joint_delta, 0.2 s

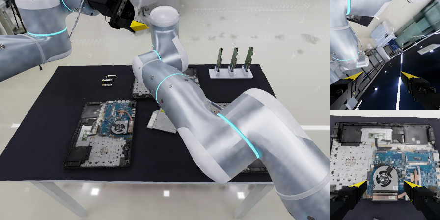R joints 49 -99 -61 45 23 23 24, 830 -5 52, 18 -1 -98, -3 -100 0, 83. L joints 8 -46 -20 72 -31 -3 -46, 612 38 496, -54 -84 0, 68 -44 59, 84. Camera 110 11 679, 67 0 -74, -4 -100 -3

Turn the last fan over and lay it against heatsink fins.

R554567492633543596413501 L500500500500500500500501
